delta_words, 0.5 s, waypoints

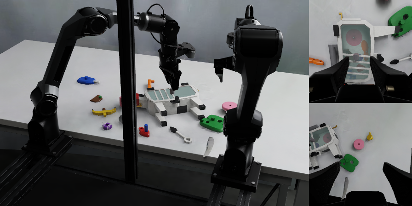R 265 560 1164, 7 88 46, 99 0 -14, 100. L 62 636 1286, 18 98 5, 28 0 -96, 47. Camera 740, 0 49 87, 100 0 0

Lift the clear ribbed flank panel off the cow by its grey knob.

R right 0 L right 1 down 29 tipaway 0 open 1
